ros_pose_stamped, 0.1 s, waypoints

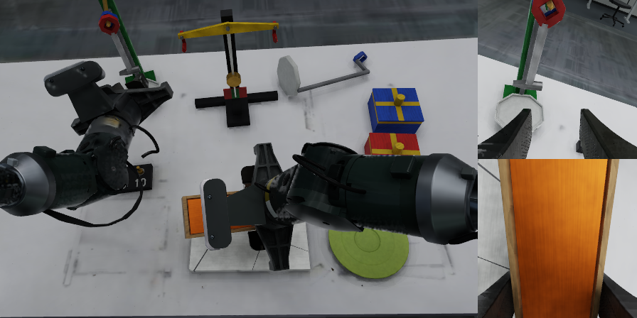R 217 1 98, 31 28 -91, 94 7 34, 59. L 416 195 169, 95 3 -31, 13 -95 29, 36. Camera 17 -2 569, 52 5 -85, -2 -100 -7
right_pose: {position: {x: 0.2169, y: 0.0009, z: 0.0975}, orientation: {x: 0.646, y: 0.733, z: 0.212, w: 0.025}}
right_gripper: {position: 0.0588}
left_pose: {position: {x: 0.4155, y: 0.1952, z: 0.1690}, orientation: {x: 0.798, y: 0.138, z: 0.581, w: 0.082}}
left_gripper: {position: 0.0364}

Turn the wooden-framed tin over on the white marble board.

right_pose: {position: {x: 0.2060, y: -0.0024, z: 0.0744}, orientation: {x: 0.706, y: 0.701, z: 0.096, w: 0.015}}
right_gripper: {position: 0.0483}
left_pose: {position: {x: 0.4562, y: 0.2141, z: 0.1596}, orientation: {x: 0.777, y: 0.120, z: 0.617, w: -0.043}}
left_gripper: {position: 0.0359}
